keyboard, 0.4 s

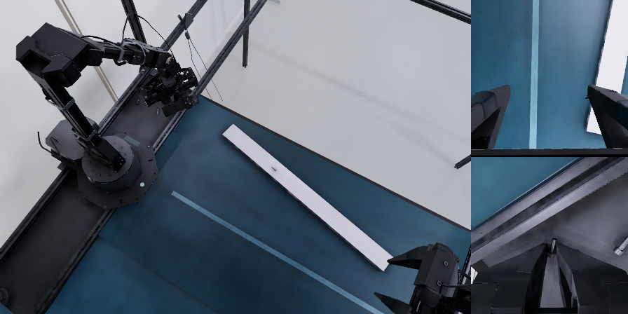R -180 938 556, 1 100 0, -89 1 -45, 5. L 288 730 50, -55 78 31, 49 0 87, 62. Camera 950, 0 93 38, 100 0 0

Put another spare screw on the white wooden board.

R> d9 r37 s6 q2 x5
